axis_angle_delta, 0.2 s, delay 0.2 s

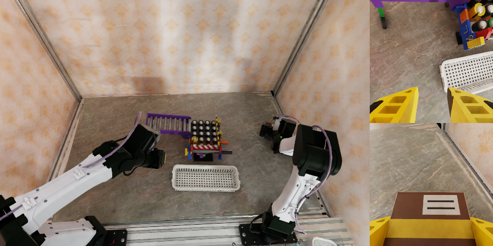R 451 -465 45, 80 -25 -55, -30 -95 1, 72. L 243 95 180, 46 -32 -83, -27 -94 21, 32. Camera -119 16 833, 62 -4 -78, -5 -100 2

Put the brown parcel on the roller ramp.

right position: 0.3 -0.2 2.8; rotation: -0.26 -0.97 0.00 2.3; gripper: 3.1
left position: 0.0 0.0 0.0; rotation: 0.73 0.59 -0.34 0.1; gripper: 3.2
